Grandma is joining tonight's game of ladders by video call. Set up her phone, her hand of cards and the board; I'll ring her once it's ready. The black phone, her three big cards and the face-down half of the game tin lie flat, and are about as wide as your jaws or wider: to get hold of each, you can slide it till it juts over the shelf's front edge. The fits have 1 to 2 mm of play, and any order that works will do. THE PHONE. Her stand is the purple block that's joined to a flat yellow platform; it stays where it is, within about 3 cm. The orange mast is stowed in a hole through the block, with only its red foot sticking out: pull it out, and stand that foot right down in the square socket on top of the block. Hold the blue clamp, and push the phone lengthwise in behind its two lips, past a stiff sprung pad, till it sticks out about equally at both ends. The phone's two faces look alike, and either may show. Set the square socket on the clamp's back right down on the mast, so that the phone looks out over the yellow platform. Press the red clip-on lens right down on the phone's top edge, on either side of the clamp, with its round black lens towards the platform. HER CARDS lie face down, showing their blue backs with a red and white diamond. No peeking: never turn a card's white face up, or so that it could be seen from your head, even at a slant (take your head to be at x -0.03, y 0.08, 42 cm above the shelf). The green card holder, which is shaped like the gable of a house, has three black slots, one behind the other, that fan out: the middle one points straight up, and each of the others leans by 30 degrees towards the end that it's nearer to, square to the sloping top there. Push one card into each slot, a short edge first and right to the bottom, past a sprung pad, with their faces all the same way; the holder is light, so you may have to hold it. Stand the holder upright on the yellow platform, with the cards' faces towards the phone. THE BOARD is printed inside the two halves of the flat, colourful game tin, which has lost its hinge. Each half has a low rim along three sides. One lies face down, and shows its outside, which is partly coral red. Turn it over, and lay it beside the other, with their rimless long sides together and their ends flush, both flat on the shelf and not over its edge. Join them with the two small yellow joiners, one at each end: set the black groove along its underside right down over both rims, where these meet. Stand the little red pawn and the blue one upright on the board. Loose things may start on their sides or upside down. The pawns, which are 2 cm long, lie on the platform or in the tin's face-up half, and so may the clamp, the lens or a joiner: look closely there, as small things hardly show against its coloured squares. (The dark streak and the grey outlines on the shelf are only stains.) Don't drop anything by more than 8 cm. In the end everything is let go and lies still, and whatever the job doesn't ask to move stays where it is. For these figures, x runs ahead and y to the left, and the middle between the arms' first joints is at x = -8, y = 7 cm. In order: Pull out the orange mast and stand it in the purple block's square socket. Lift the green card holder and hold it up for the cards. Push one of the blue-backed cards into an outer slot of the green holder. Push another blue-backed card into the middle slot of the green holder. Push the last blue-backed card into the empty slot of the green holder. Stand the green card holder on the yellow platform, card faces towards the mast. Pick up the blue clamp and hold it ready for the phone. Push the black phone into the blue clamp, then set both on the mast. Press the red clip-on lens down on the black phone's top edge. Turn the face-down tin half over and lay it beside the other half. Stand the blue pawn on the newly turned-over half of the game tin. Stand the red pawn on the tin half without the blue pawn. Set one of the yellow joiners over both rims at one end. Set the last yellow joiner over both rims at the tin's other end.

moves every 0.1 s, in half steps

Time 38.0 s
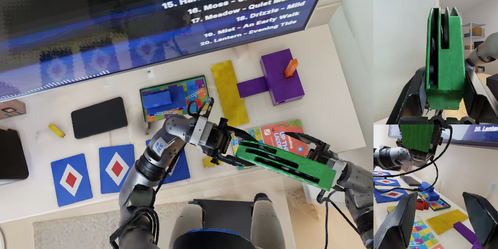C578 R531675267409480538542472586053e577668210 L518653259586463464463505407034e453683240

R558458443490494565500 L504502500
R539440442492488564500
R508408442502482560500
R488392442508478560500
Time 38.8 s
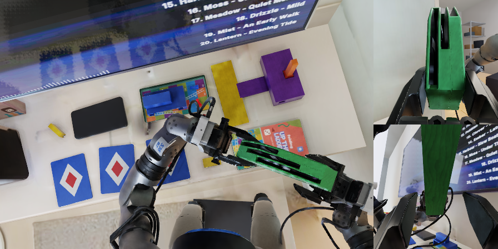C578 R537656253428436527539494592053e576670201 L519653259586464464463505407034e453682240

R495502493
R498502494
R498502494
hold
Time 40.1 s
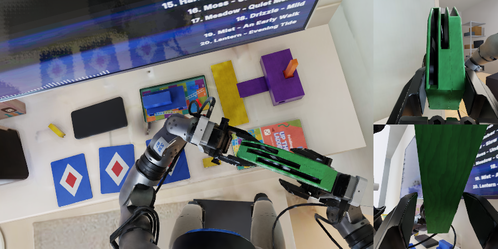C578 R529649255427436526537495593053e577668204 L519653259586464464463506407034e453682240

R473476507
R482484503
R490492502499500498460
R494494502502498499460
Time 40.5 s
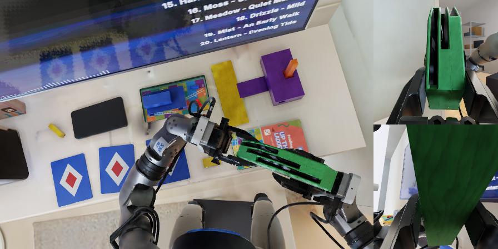C578 R526647256427437526537495593037e578668205 L519653259586464463463506407034e453682240

R498498501502498499460
R498498501502498499465
R501498502500500500465
R501498502500500500465
R500500500
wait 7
L500502500500500500520
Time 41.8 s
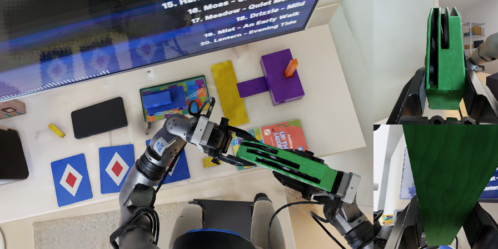C578 R526647256427437526537495593035e578668206 L519653259586464463463506407034e453682240

L500500500500500500520
L500500500500500500517
hold
L489504505
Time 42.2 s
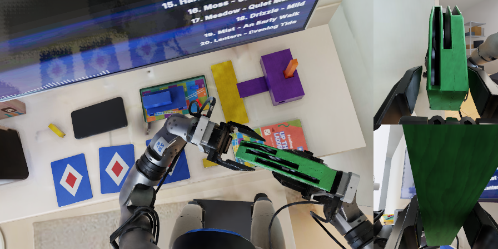C578 R525647256426437525536495593035e578668206 L519653259586464463463505407053e453682240

L478508509
L458516518
L442520527
L431524531
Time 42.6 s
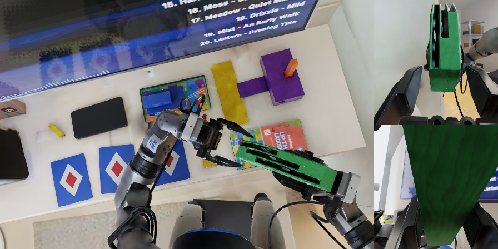C578 R525647256426437525537494593035e578668206 L513656262586466463462506408053e451682240

L429524532
R495530504515498479490 L450516521
R488558507530498457490 L472506512
R486582513539498442490 L488500503
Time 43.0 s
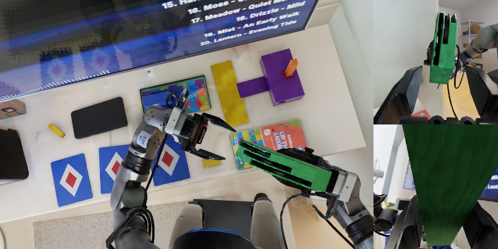C578 R524652257417447517533479592035e577669209 L506659265586465463462505408053e449681239

R487588514540500440490 L493500503
R487590516542500439490 L512504471524498505529
R487590516543498438490 L529510440549500512529
R489590515543498438490 L519520433563488521517e459494474
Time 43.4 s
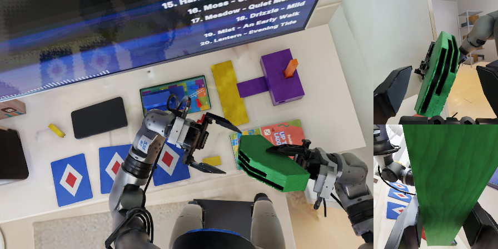C578 R522667259403477506517446582035e575671215 L508659259588475459463519409080e447681237

R489588515542498439490 L499526446564474523500e442492460
R489586515542500439490 L475530463559462521500
R490584517543500438490 L465524474559456516500
R495552515531500461490 L455520482560452514500
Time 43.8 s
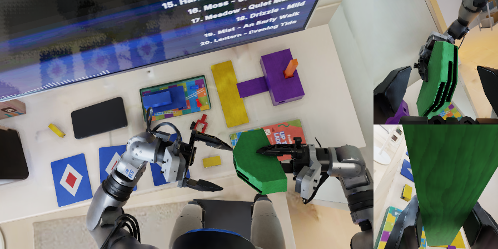C578 R520680260400509502495427569035e573672218 L504665253596497472476541412081e437680229

R498522512516500482490 L454518483561450516500
R499500509 L448524481558454514500
R499494507 L443530478556458515500
R499492507 L434542473551466513500
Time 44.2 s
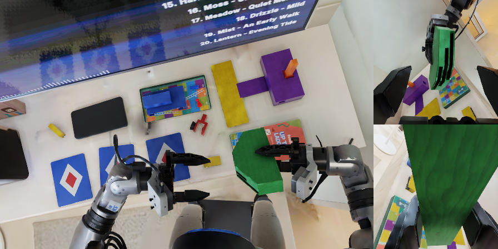C578 R520684261402518502487424564035e573672219 L494672249599511505496566425081e429678208

R499490507 L428552469547470513500
R500492506 L422564464538476512500
R500494504 L416578462529480518500
R501496502 L421584466522484527500
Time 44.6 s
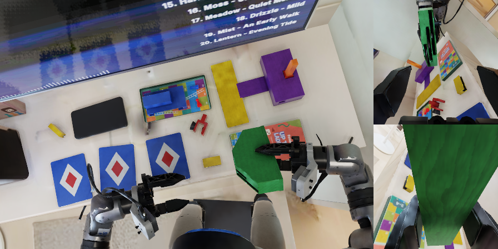C578 R520684261402518503488423563035e573672220 L481683243596515522501580441081e433680191

L427586472517484534500
L441584484509482546500
L449582491503478558500
L458580503498476568500
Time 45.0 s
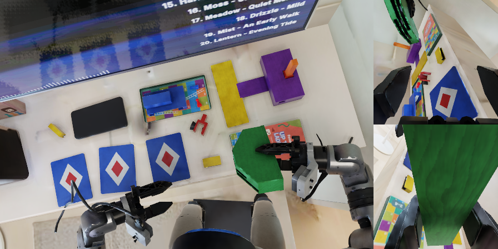C578 R520683262402517503489423563035e573672220 L472695241588533533488584447081e437681186

L460578508496474573500
L461578510494472574500
L459578511493472575500
L471554504493482551500
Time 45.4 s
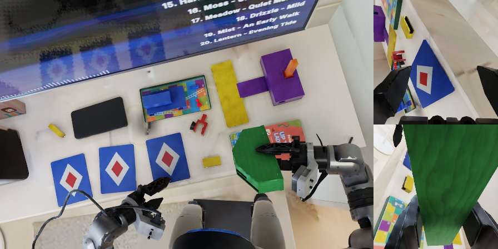C578 R520683262401517503489423563035e573672220 L467707244561565545464574442081e445685182

L483528496494492526500
L492512491495498509500
L498508490
L500508489
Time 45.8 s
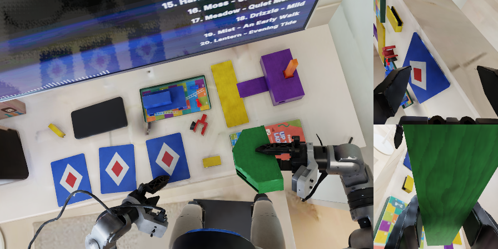C578 R520683262401517503489423563035e573672219 L465710245552571547458569441081e446686182

L500506489
L501506491
L500504494
L501502497
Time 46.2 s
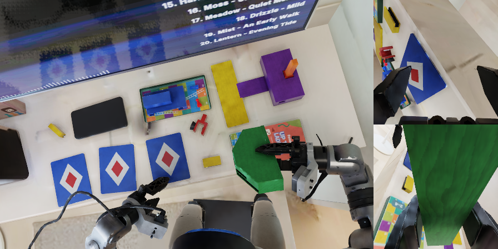C578 R520683262401517503489423563035e573672219 L465710244551572546458568440081e447686182

hold
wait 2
L500516511
L500534522
L500540522
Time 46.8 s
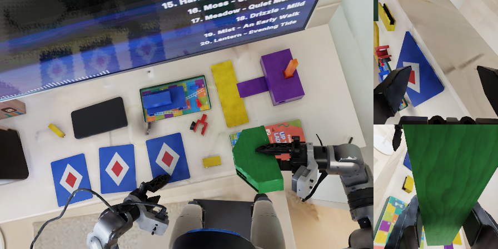C578 R520683262401517503489423563035e573672219 L465714246551572546459568440081e447687183

L500536511
L499522503
L498512501
L499508483
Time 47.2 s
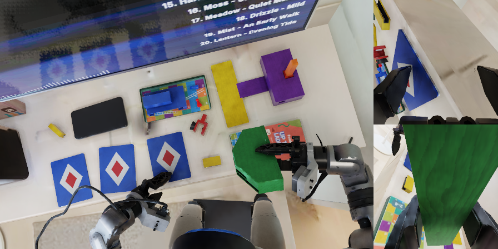C578 R520683262401517503489423563035e573672219 L465716247553570547460570441081e449689185

L504506468
L505506456
L504506457
L501506467
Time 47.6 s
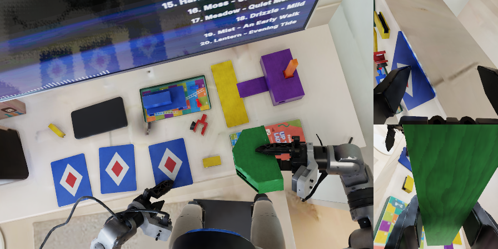C578 R520683262401517503489423563035e573672219 L467716241553570548461570440082e451687180

L500506478
L497506488
L497498493
L497490493
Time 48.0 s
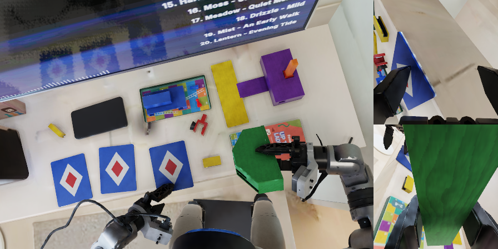C578 R520683262401517503489423563035e573672219 L467716240552571547459569441082e452687179

L498480494
L499470498
L503474501
L503484501
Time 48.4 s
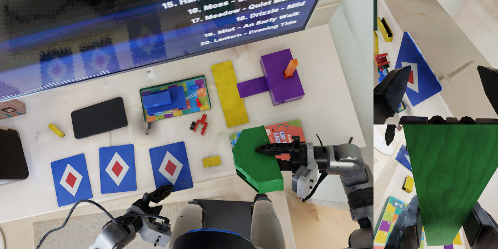C578 R520683262401517503489423563035e573672219 L466713239551573546458568440082e450685178

L501494502
hold
hold
hold
L500502515511496500500
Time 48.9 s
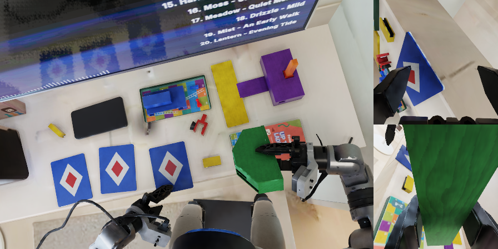C578 R520683262401517503489423563035e573672219 L467712239552572546459568440082e451685178

L497508529520492500500
L495516539525490502500
L494518537524490505500
L497526523515494505500
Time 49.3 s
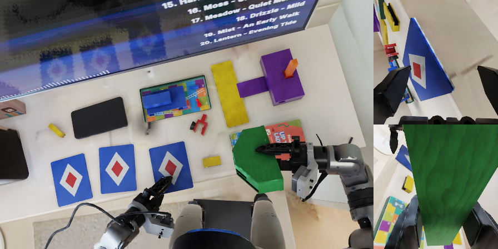C578 R520683262401517503489423563035e573672219 L466714246549564559462577448082e457690181

L497534508506498504500
L497528499
L499516498
L503506488
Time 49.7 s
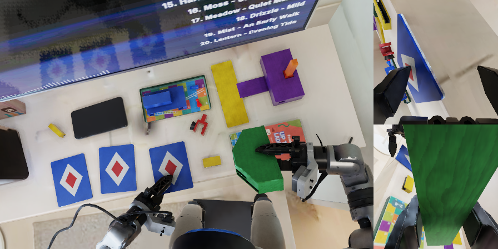C578 R520683262401517503489423563035e573672219 L466717247548563561462578450082e460691182

L507506475
L509506466
L509506464e508480468
L506506474e500482474
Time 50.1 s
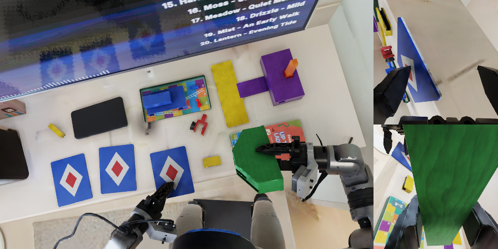C578 R520683262401517503489423563035e573672219 L467717242548563562463578449082e462690179

L503506488
L503506497
L503498497
L503490497
